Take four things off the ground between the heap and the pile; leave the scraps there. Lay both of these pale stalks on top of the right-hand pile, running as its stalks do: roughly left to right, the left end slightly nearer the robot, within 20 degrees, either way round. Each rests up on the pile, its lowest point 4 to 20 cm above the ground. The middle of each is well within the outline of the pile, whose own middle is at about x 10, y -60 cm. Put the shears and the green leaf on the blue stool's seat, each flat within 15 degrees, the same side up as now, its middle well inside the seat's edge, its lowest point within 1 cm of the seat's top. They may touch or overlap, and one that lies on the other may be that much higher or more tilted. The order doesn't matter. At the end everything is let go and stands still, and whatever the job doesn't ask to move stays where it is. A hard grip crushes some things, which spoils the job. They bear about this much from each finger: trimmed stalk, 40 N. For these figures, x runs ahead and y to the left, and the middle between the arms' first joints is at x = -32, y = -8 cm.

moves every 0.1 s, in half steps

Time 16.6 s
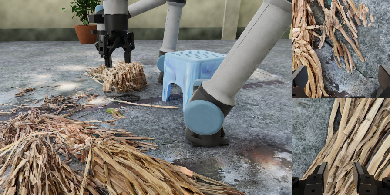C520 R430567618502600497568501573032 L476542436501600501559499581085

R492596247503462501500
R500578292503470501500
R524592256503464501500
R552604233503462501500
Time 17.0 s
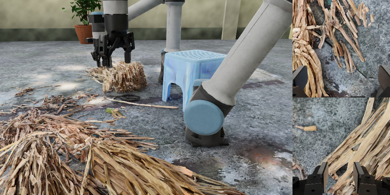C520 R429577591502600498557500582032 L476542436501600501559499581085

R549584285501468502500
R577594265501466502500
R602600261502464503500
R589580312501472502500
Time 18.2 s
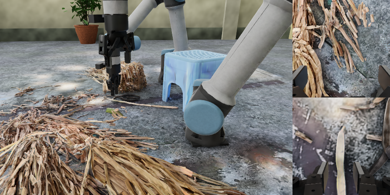C520 R456601533500600500530500595032 L476542436501600501559499581085

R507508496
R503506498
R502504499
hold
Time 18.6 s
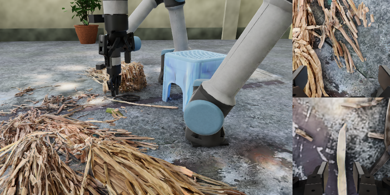C520 R457601533500600500530500596032 L476542436501600501559499581085

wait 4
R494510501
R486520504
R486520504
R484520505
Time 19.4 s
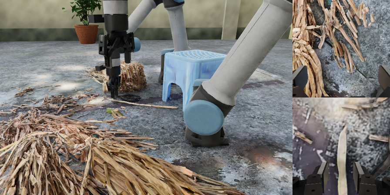C520 R456603533500600500530500595032 L476542436501600501559499581085

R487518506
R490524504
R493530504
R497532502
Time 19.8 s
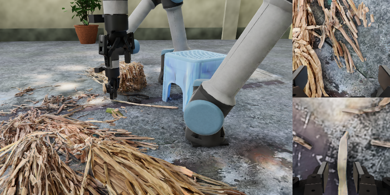C520 R455605533500600500530500595032 L476542436501600501559499581085

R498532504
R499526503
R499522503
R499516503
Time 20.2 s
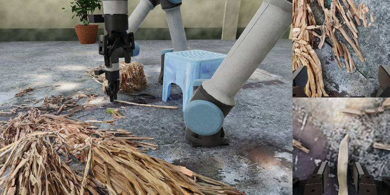C520 R454608533500600500530500595032 L476542436501600501559499581085

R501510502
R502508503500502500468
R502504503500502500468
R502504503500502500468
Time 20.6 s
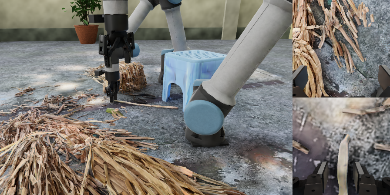C520 R454610533500600500530500595027 L476542436501600501559499581085

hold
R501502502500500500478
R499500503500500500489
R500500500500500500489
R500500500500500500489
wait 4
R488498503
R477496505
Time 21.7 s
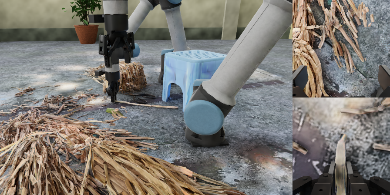C520 R454610534500600500531500595011 L476542436501600501559499581085

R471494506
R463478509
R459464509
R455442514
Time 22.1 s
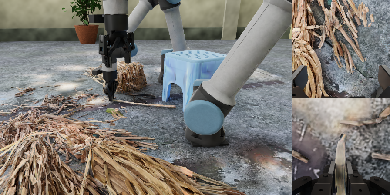C520 R451608535500600500531500595011 L476542436501600501559499581085

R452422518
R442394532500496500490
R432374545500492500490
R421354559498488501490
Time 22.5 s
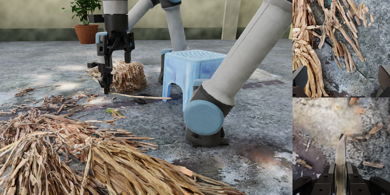C520 R444598538501600500529500596011 L476542436501600501559499581085

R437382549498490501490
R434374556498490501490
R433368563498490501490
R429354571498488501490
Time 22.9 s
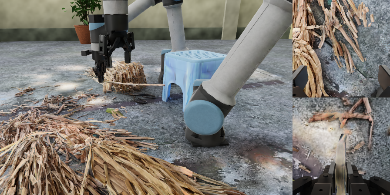C520 R436583546501600500525500597011 L476542436501600501559499581085

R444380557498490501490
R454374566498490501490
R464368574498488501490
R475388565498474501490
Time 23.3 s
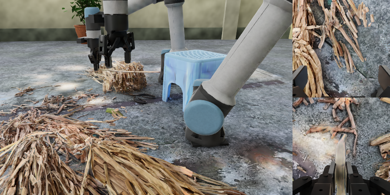C520 R430569554501600500520500598011 L476542436501600501559499581085

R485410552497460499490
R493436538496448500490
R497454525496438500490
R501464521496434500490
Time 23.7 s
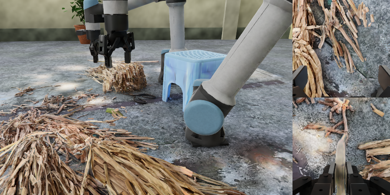C520 R429561559501600499501501600011 L476542436501600501559499581085

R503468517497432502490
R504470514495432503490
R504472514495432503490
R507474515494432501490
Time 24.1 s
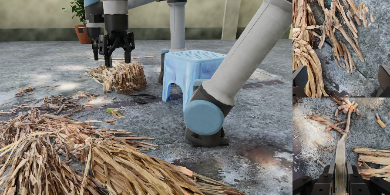C520 R429558561501600498473502596011 L476542436501600501559499581085

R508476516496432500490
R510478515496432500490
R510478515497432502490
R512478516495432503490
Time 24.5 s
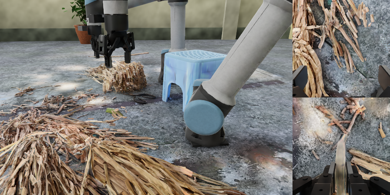C520 R430555563502600497447504584011 L476542436501600501559499581085

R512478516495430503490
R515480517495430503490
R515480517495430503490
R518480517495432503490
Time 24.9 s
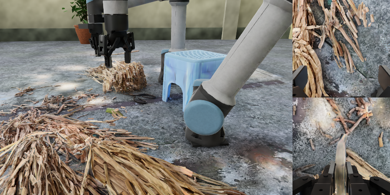C520 R431553565502600495424504565011 L476542436501600501559499581085

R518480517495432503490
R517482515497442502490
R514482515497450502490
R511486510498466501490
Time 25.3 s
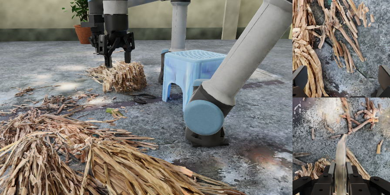C520 R433552567502600494411504544011 L476542436501600501559499581085

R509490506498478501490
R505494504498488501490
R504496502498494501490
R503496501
